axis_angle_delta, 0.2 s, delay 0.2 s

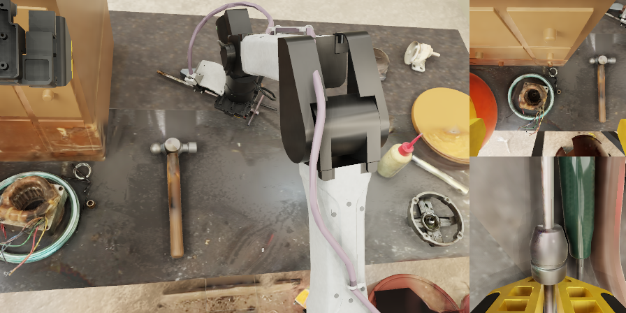R 497 -150 14, 29 -11 -95, 85 -43 31, 7. L 278 159 380, 47 1 -88, 2 -100 0, 94. Camera 1 -4 702, 47 -16 -87, -8 -99 14

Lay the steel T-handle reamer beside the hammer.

right position: -1.0 0.3 5.6; rotation: -0.05 -1.00 0.02 0.7; gripper: 0.0
left position: 0.0 0.0 0.0
